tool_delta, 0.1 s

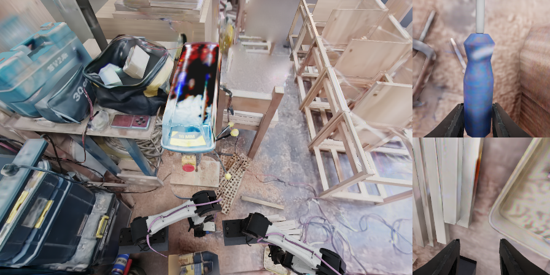R 386 1276 58, 0 95 32, 16 32 -94, 33. L -29 1280 145, 20 96 -20, 4 -21 -98, 22. Camera 1403, 0 83 55, 100 0 0

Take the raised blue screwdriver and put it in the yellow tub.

R481466487522494495506 L556494487500504491478
